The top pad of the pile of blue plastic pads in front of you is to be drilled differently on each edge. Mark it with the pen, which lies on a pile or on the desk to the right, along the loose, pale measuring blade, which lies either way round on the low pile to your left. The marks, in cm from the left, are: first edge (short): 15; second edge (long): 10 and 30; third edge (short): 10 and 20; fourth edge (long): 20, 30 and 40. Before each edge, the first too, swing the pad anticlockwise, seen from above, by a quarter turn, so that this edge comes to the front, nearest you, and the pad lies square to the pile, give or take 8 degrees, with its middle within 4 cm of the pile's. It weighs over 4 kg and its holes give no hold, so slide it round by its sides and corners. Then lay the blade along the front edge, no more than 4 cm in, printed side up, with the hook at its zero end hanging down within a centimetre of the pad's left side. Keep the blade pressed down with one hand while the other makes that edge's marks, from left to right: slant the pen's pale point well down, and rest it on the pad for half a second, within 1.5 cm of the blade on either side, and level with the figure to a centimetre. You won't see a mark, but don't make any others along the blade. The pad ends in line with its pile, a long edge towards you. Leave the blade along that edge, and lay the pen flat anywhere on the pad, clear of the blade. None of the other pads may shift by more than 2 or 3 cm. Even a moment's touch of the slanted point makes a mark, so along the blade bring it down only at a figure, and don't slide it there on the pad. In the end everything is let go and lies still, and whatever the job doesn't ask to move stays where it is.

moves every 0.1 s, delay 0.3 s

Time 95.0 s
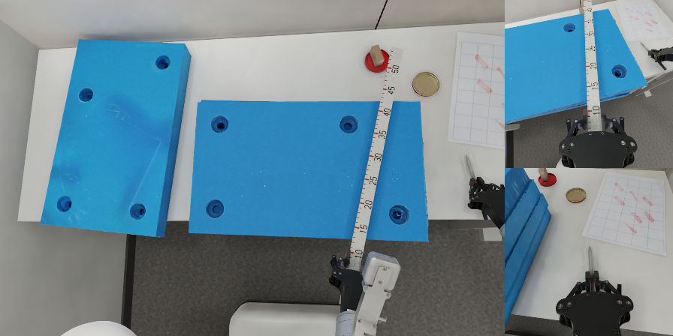C578 R606712283488566574599501515008e617621169 L532682242518573566597500474024e444612207

R502468500499490492493 L485500503501509500490e478481498
R503465503500491493493 L482499505501508501490
R502464503500491493493 L483499505500508501490
R502463501499489491493 L483499504500509500490
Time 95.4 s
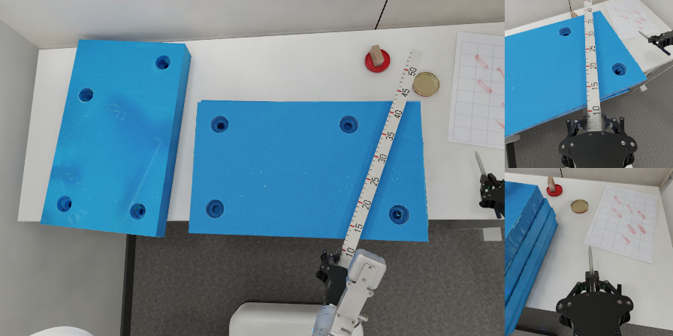C578 R606699283487568573597495522008e621614165 L526681244528572564592500460024e433607207

R502465503500490492493 L483499505501507500490
R502464503500491493493 L483500504500508501490
R500463500499489492493 L482500504500510501490
R501467502500491493493 L483499505501507500490
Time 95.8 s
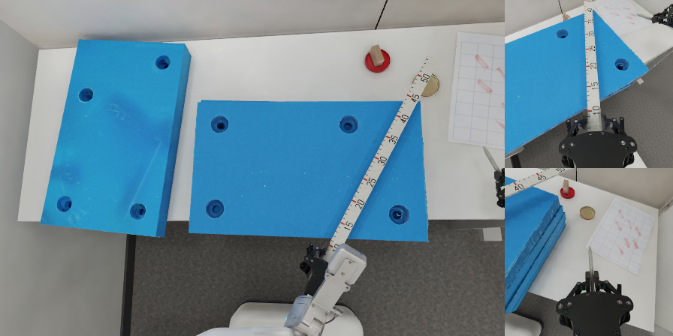C578 R606686283484570569592485537008e623608163 L519681246535572560586500450024e423602204

R497468501500490492493 L482500505500508500490
R492466498499486490493 L480500504500511500490
R494474501500491494493 L483499505500506501490
R490478500500492493493 L483500505500507501490
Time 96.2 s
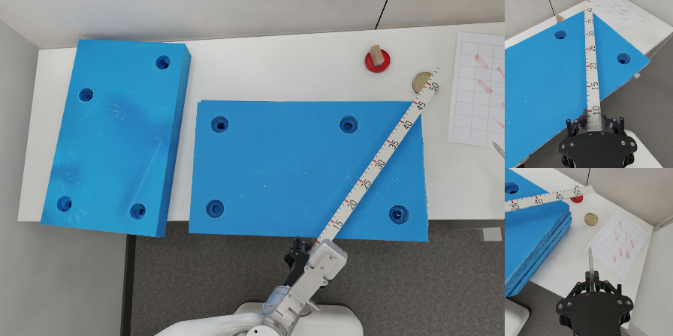C578 R605674282481574565582476551008e624604162 L514681246544572554578500437024e415599201

R483479495498487490493 L481500505500511500490e478497486
R473475496499484490493 L473501509501511500490e476497483
R470479496499485489493 L475500507500511500490
R466487494499486489493 L475500507500510501490
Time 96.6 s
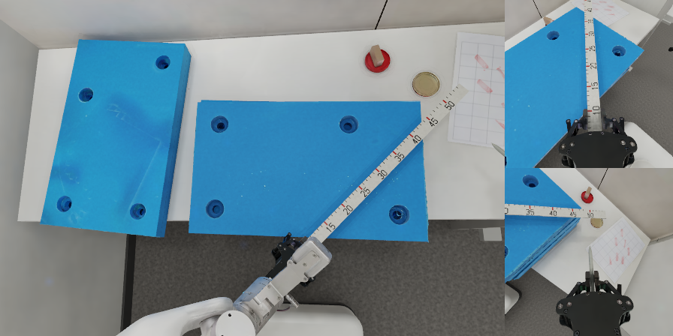C578 R600665281480578559569468565008e624600163 L507681248551573547568500426024e407596196

R464491493499486490493 L477499508501510500490
R473495494499490493493 L483500506500507500490
R473496495499491494493 L485500506500506500490
R469499493499489492493 L484499504501509500490
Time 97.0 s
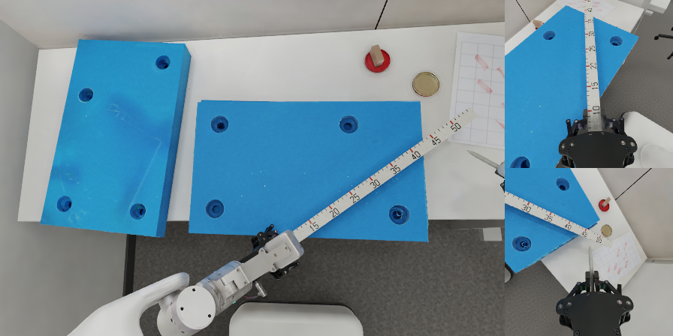C578 R589659279480582554550461577008e623597165 L499681249558572538555500417024e401594192

R469499494499489493493 L483500506501507500490
R469499493499490493493 L484500506500507500490
R467499492499489491493 L483499505500509500490
R469499493499489492493 L484499506501507501490e495504496
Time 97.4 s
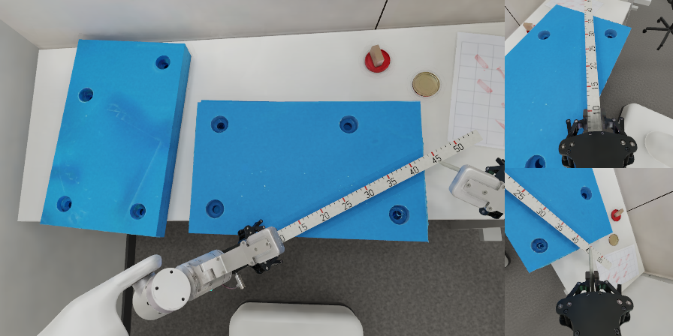C578 R577659276481585550534458584008e620595169 L493681251562572531545500410024e398593189

R469498494499490492493 L484500506501507500490e496506497
R467499493498489492493 L484500504500509499490
R468498493499489493493e487497516 L484501505500507500490
R470498494499489492493e486497516 L485501505500507501490
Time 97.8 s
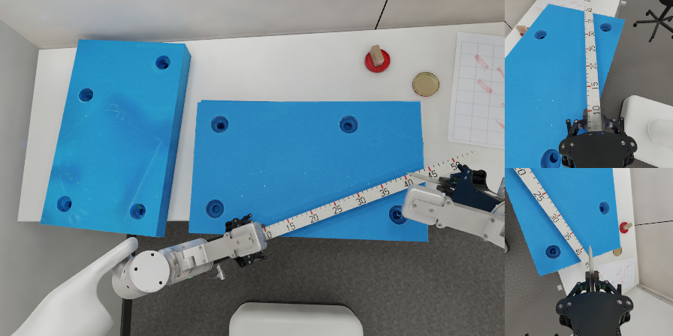C578 R565659273484588545516457589008e617592175 L487681252565572523533500406024e397593188

R466501492498489492493 L484501504500509500490
R468500493499490493493 L485501505500508500490
R470499493499489492493 L485502504500508500490
R468499493499488491493 L485501503500509500490e502509503
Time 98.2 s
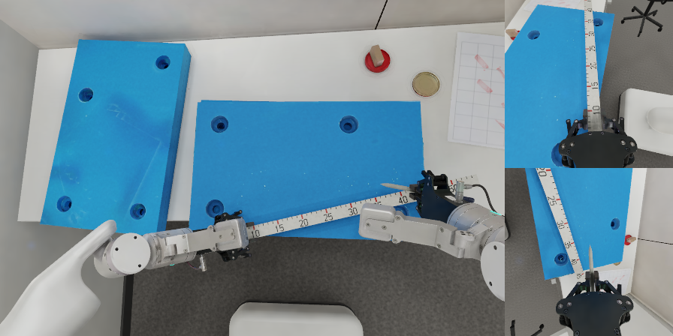C578 R552659270487590541497459591008e611590181 L480681254568572514521500402024e397593188

R469498494500490492493 L485502504500507501490e501509502
R470498494500490492493 L487502504501507499490
R470499494499489492493 L488503503501508499490
R472499495499490493493 L489503503500507500490
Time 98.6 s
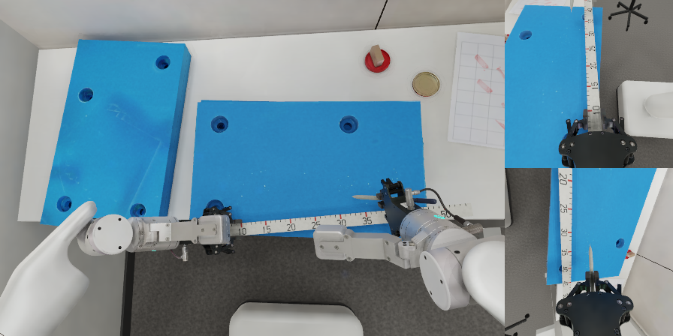C578 R537659266492593537477462590008e602586189 L473681255569573504507499400024e399595190

R484498498500495496493 L494502502500504501490
R487498499500496496493 L498504502
R488499499500495496493e484487505 L500506500
R486499498500495496493e483486505 L500507499
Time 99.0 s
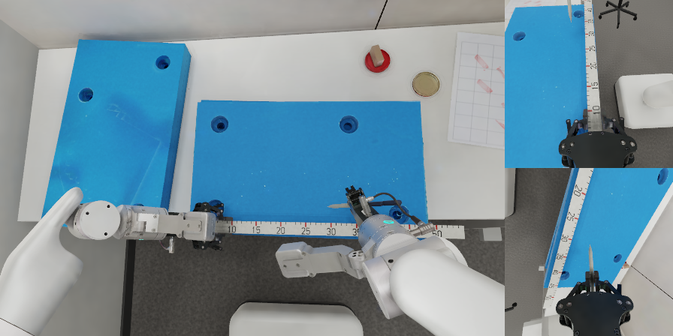C578 R527659264495594535463466586008e594583194 L469682256569572499498500400024e400598191

R491497500501497496493 L500506499
R492498500500497497493 L500504499
R494499500500498498493 L499504500
R494499500500498498493 L500504500
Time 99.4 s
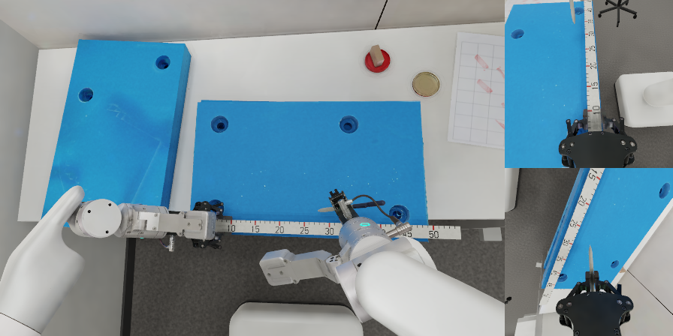C578 R521659263498594534455469584008e588580197 L469684257569573498497500400024e401598192

R494499500500498498493 L500504499
R494498501500498498493e489489501 L500504499
R497499501e491488499 L500504499
R500497503 L500502499
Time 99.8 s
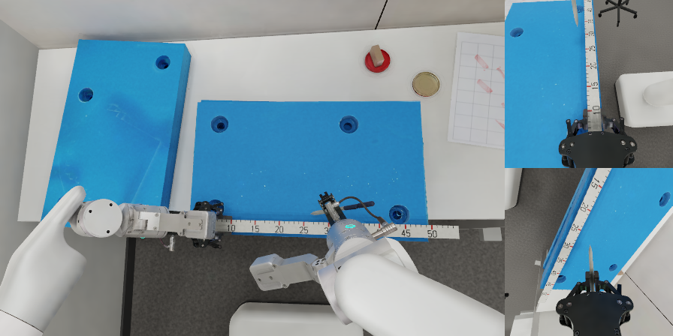C578 R518659262499594533452471583008e585578198 L468685257569573498498500400024e401599192

R501498502
R501498502
R501499502
hold
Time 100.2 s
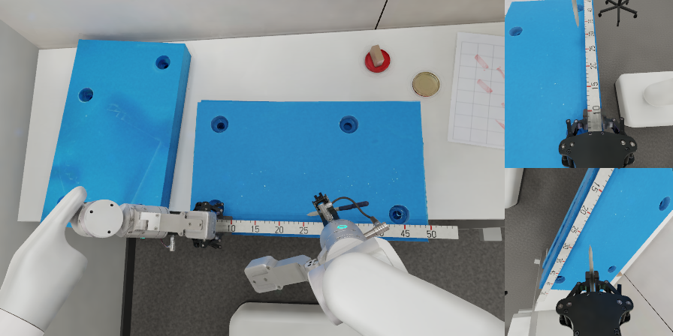C578 R517659262499595532450472582008e583576198 L468685257569573498498500400024e401600193

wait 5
L500505500
L500509500
L500510500
L500508501
L500504501
Re498495499
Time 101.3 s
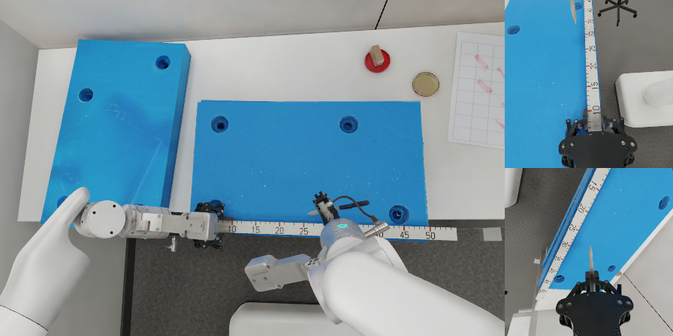C578 R517659262500594533450471582008e583576198 L468688256569573498497500400024e402601193

Re498495499 L500500500500500500514
L500500500500500500512
L499500500500500500510
L499500500
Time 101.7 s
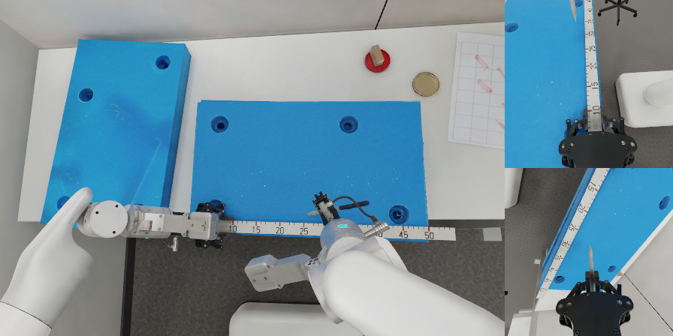C578 R517659262500594533450471582008e582575198 L468689256569573498497500400025e402601193

L500501501
L500501501
hold
R487504501500496500493 L500494500
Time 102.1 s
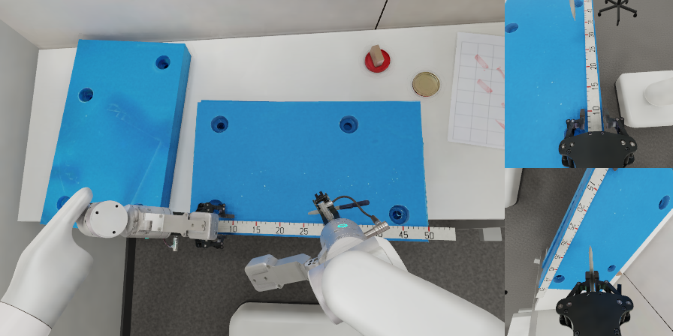C578 R517659262500594533450471582008e582574198 L468689257569572498497500400035e402601193

R474508502500492500493 L500487500
R473510501500492499493 L484489501
R477509501500493500493 L469495502
R479507502500494500493 L462500503
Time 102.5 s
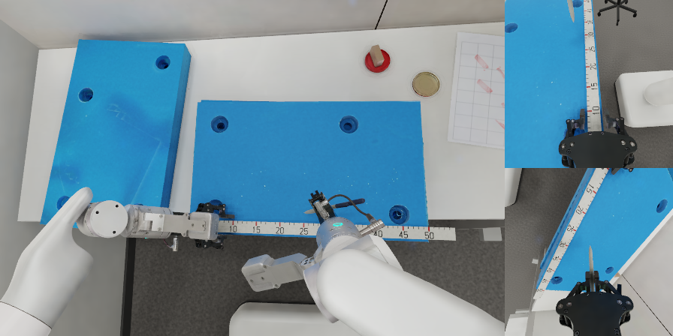C578 R514659263498594533447471580008e580575199 L469688256569573498497500400035e402601193

R486505501500497500493 L475502502
R480507500500495500493 L490505501500499500472
R472510502500492500493 L498507500500500500472
R467512502499490500493 L499508500499500500482
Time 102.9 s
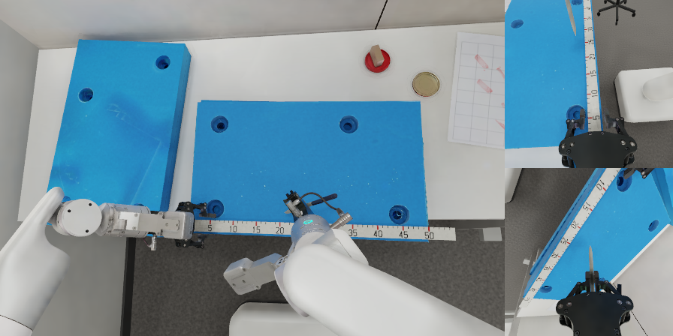C578 R505663264496594533440471574008e572577202 L457686257569572498497500400035e399601191

R467512502499491500493 L500508500
R470511501500492500493 L500506499
R474509500500493500493 L499503499
R479508500500495500493 L499504498
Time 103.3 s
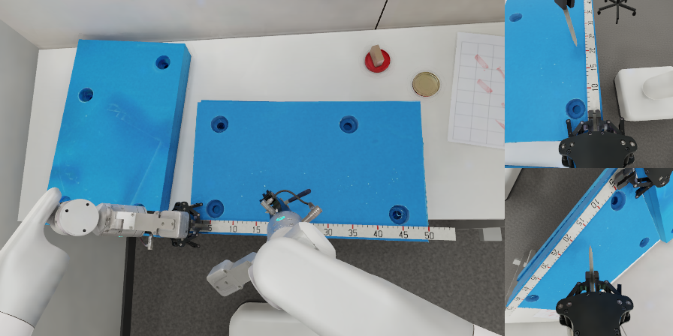C578 R493666265492594532431472567008e565580204 L456689257569572498497500400004e400602191

R488505500500497500493 L499504498
R490504500499497500493 L498504498
R490504501499497500493 L498504498
R490504500500497500493 L498505497
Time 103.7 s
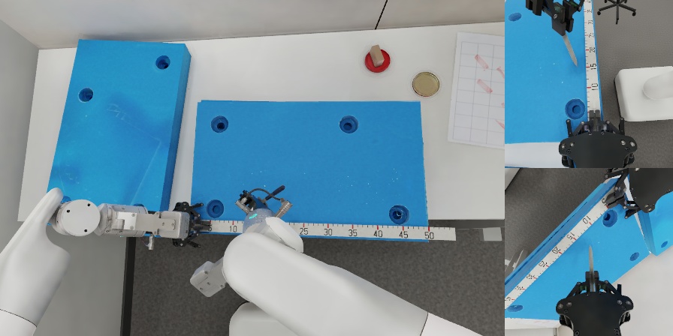C578 R485669266490594532426471561008e558583205 L457689257569572498497500400003e400603191

R491504499 L498505497
R492503500500498500493e497510502 L498505497
R492503500e498511502 L498506497
R492505498499498501493 L498506497
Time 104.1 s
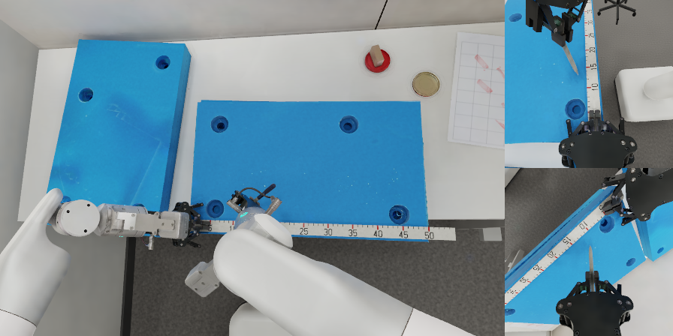C578 R481670266489594531424472558008e555585206 L457689257570572498497501400003e400603191

R493504498 L498506496
R496502499 L498506496
R498501500 L498506496
L497506496
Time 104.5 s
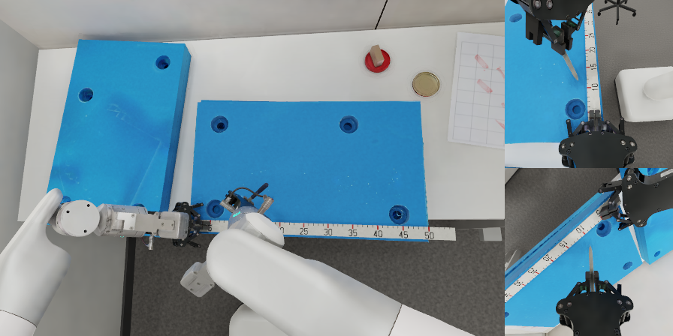C578 R479671267488594531422471556008e554587206 L457689257570572498497501400002e400603191

L498506496
L498506496
L498506496
L498506496
